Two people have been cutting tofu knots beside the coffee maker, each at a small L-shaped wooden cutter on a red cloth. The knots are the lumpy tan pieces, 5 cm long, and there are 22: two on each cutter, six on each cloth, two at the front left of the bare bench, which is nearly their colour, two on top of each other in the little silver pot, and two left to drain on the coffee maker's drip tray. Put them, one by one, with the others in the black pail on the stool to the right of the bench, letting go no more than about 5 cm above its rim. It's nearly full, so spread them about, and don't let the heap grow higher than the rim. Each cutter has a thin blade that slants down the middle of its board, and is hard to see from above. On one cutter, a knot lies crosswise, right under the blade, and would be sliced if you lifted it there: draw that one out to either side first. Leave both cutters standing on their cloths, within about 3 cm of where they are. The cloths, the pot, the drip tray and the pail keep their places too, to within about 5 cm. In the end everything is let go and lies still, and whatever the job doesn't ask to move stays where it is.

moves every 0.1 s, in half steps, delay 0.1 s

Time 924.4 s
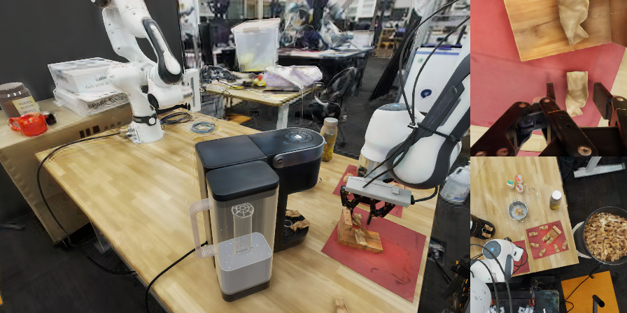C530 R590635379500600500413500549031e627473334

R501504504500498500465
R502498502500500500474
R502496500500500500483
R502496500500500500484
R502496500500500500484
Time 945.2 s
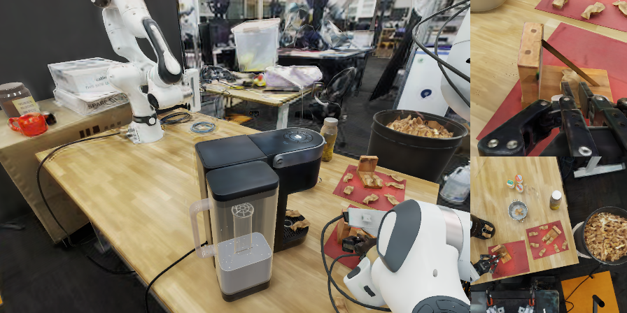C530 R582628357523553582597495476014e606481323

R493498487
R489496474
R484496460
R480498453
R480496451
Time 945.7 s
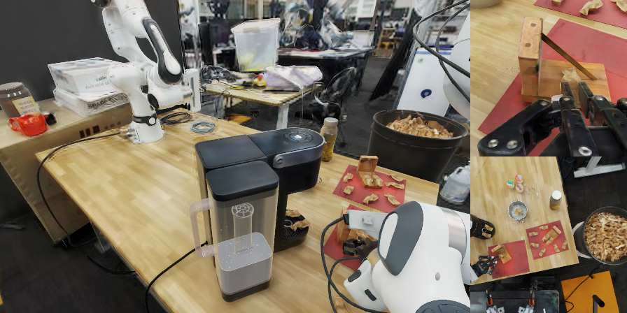C530 R581628353524554581597495475014e605481322

R478496453
R477482448
R476468442
R483442448506502501490
R489420457506502501490
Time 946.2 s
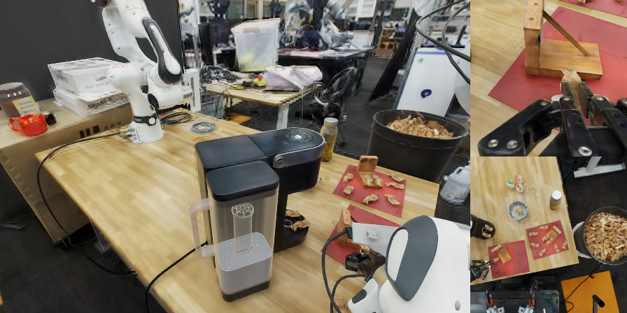C530 R578626341524556580597495475014e606478317

R510392488506502501490
R531370512507502503490
R563362559507502503490
R587364597503504504490
R604382632501506504490
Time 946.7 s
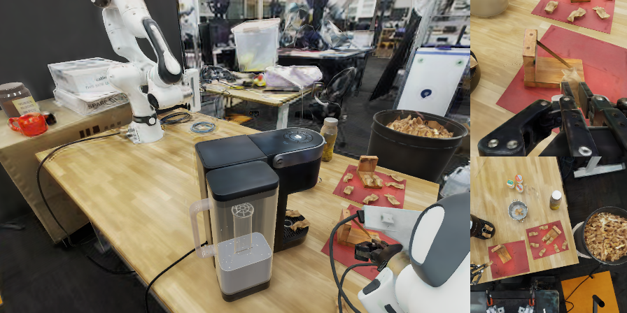C530 R580608342526555579596495472014e617467309

R612396651499506504490
R614412661499508506490
R609424664499506506490
R605436664499506506490
R600446663499506506490
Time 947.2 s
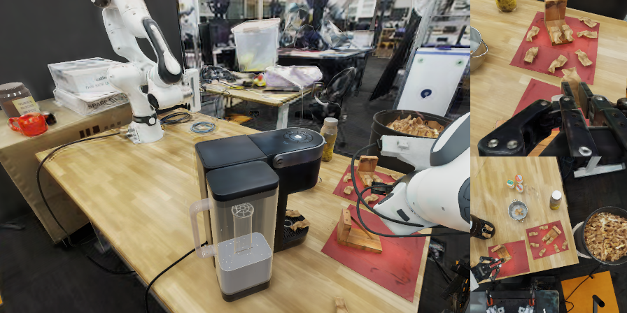C530 R600592371530558576594498465014e639455300

R598454664499506504490
R597462664497508505490
R591468667497508505490
R586470672497510505490
R585476679496510503490
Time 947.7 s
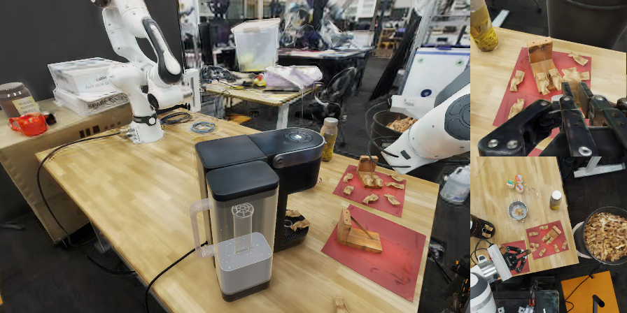C530 R620582403534560573590501457014e648453302

R586486681495510503490
R584500685494510501490
R587510688494510501490
R588518690494510501490
R588524694494510501490
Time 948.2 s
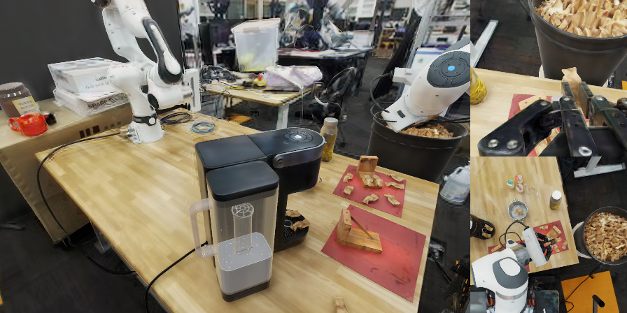C530 R635576430537562569587503451014e651456313

R589532696494510501490
R591538696494512501490
R591548696492512502490
R591556696492510502490
R591572696494510501490e505616656
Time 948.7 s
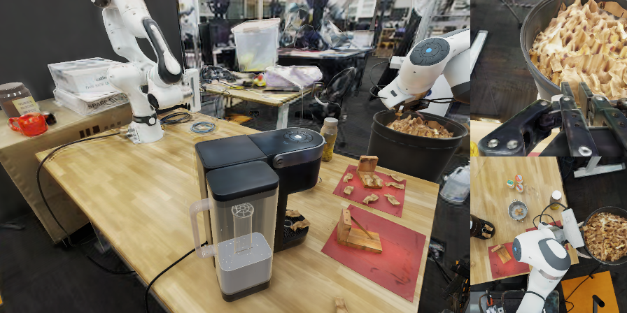C530 R652575461541564565583503444014e653465332

R590584694494508501490e509632655
R582602675496506499490
R571614659496504499490
R553614622
R541608592
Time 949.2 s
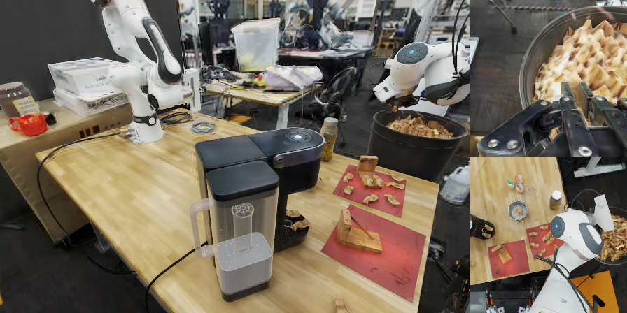C530 R665584488543566562580503441014e656480351

R528584560500502498534
R520562537500502498534
R515544523499502496534
R513536514497502496525
R514534507497502496516
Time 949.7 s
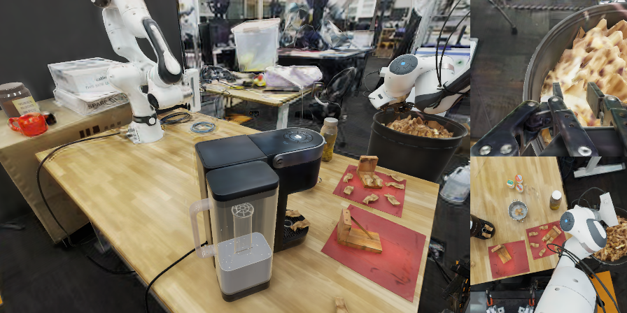C530 R667590495543565562580504441041e656490358

R515538505497502496507
R515538503
R513528503
R509514502
R503500504
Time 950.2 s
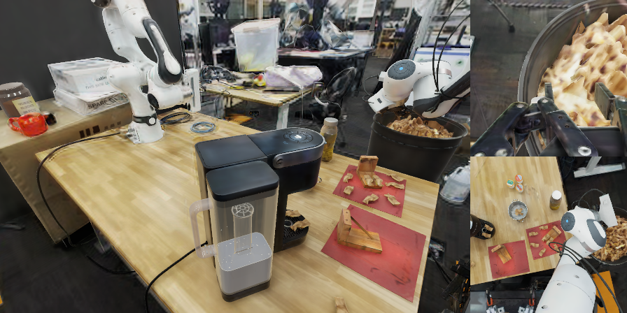C530 R669596496544566561580502440049e657492360

R502492502
R502490498
R501492496
R501496494
R501496494
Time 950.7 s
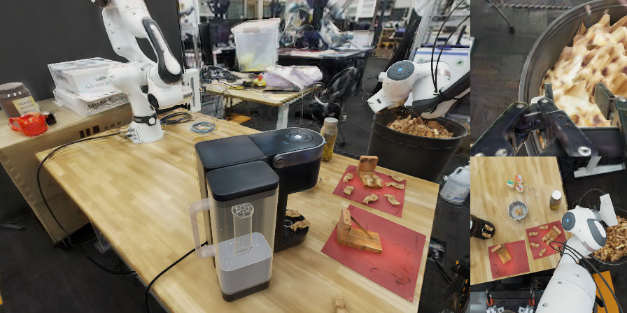C530 R669595497544566561580502440049e657493360

R499496494
R499496494
R499496494
R499496494
R499496494
R501496494
R501498494
R501500494
R501502494
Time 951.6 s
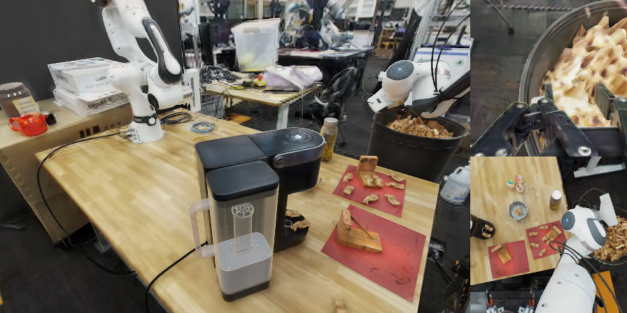C530 R669594496545565561580501440049e656493360

R501502494
hold
hold
hold
hold
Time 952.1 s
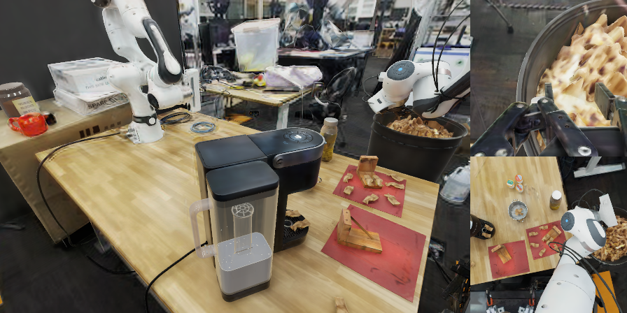C530 R669595496545565561580501440049e656492360

hold
R491490484501504506500
R481482465502508512500
R465460429503520526500
R453444399506532538500
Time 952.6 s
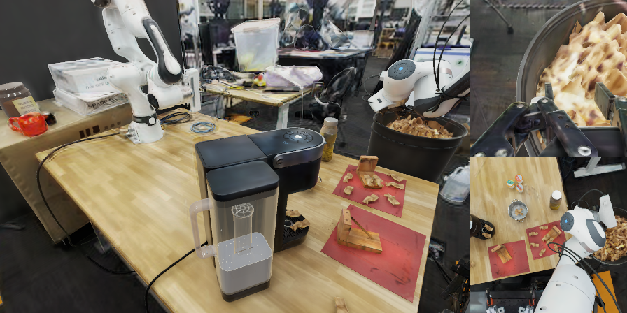C530 R668593493544566561578506437049e656488357

R444434366507548556500
R442432344507562566500
R444452334506572570500
R447472331505578573500
R453498338504582571500
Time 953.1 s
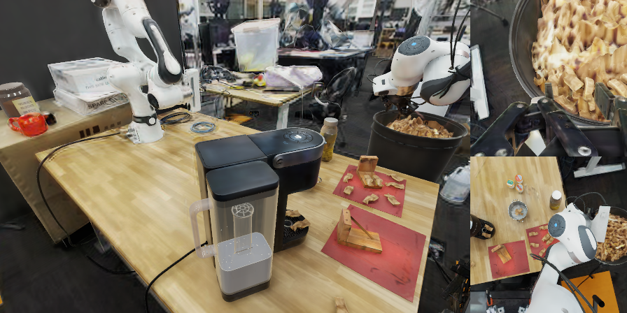C530 R656583470537578551542535416049e656473343

R457516349502586569500
R460530363501588565500
R458538376501590563500
R459544386500592559500
R456546393499594557500
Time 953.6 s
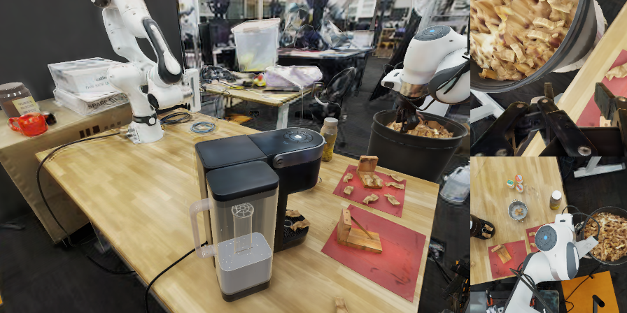C530 R648590443527591532476539411049e656464332

R453550399497594554500
R450552404496596552500
R448556406495598546500
R445562409495600544500
R442574408491598538500
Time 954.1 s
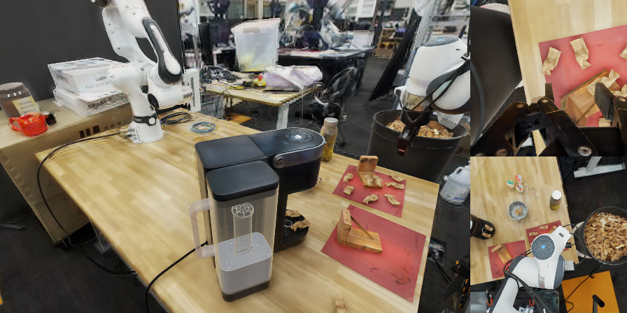C530 R640603420515598513420520444049e655462329

R436586407491598535500
R441592422491584528500
R443598442493570524500
R456586472495548517500
R467576499499534515500
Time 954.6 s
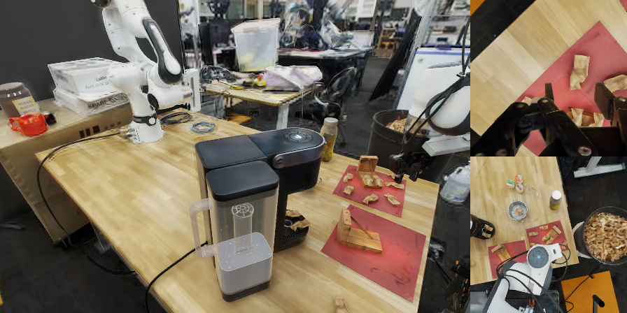C530 R633619400505600499401505489049e653463331

R476550521502520510500
R482530532506512509500e486524533
R486514540507508507500
R486506542507504507500
R486502542507500505500
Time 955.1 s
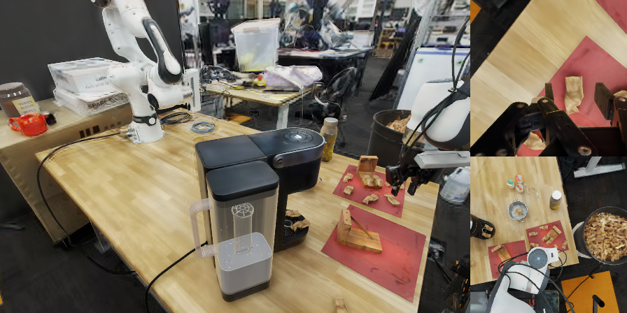C530 R631625397502600497400502498049e652467336

R490502541507500505500
R493504536505498503500
R495506527
R497508517
R498508509
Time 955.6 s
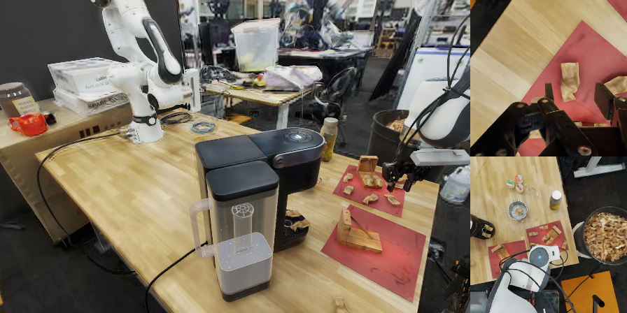C530 R630624402501600500400501498049e651467337

R498504502
hold
R499496496
R499496496
R501496496
R502496498
R502496498
R502496498
R502496498
R502496498
R502496498
R502496498
R502496498
R502496498
R502496498
R501496496
R501498496
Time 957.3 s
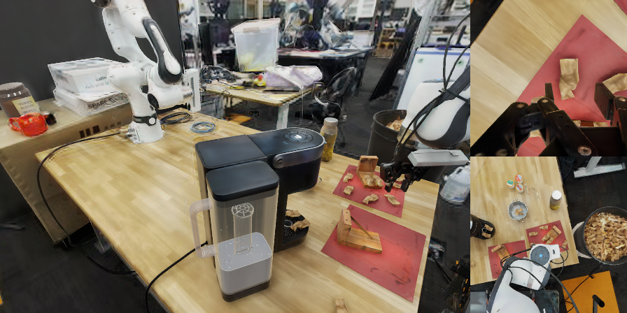C530 R629625403500600500400500498049e651468338

R503498493
R503500495
R501500496
hold
hold
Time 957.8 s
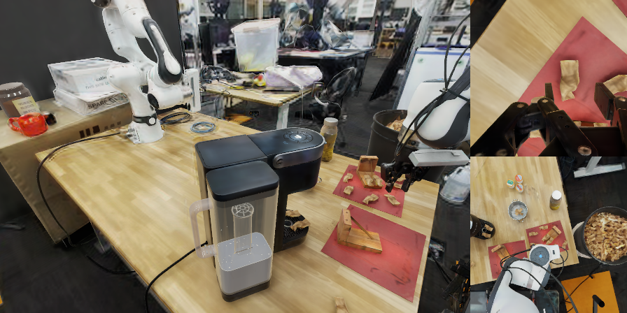C530 R630625402500600500400500498049e651468338

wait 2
R500506500
R500512500
R498518502
R498524502
R497528505
R495534505
R493538507
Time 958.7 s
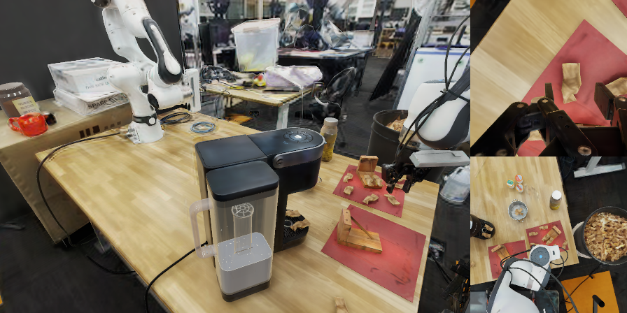C530 R630626401501600499400501498049e651468338

R492540510
R492540512
R493540514
R491540516
R491540516
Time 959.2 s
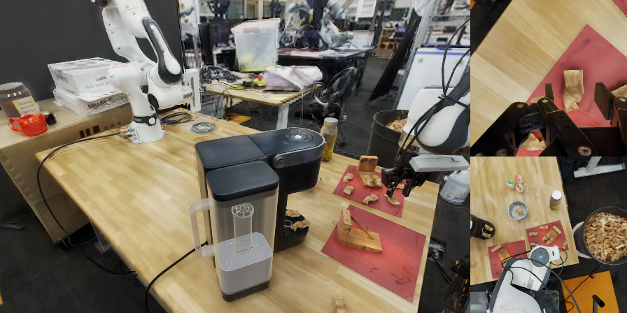C530 R630630400500600499400500498049e650470340

R491542518
R491542518
R492540520
R492538520
R492536520
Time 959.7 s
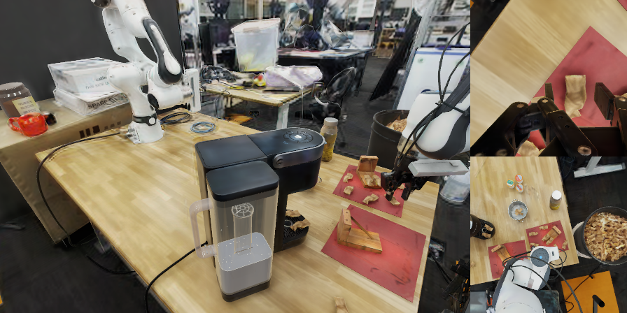C530 R630633400500600499400500498049e649472342

R492536520
R492536520
R491536518
R491536518
R491536518
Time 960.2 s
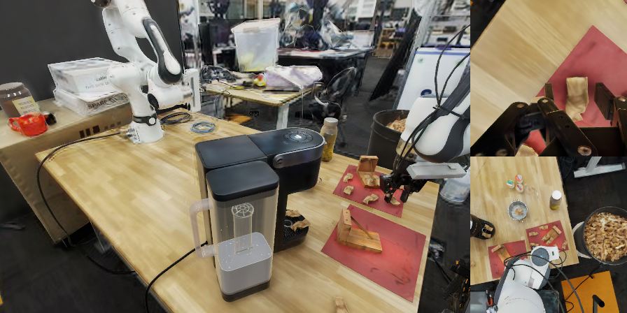C530 R630635400500600499400500498049e649474344

R491536518
R491536518
R491538518
R493534518
R500500500500500500500
